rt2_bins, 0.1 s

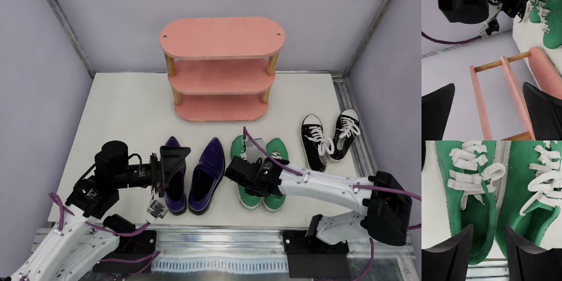R 173 -126 106, 58 -9 -81, 9 -98 16, 40. L 164 97 289, 19 -95 -24, 10 26 -96, 88. Camera -165 7 947, 51 2 -86, 1 -100 -2

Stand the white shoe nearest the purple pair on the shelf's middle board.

0 130 125 119 126 129 127 141 128 128 128 128 128 128 0
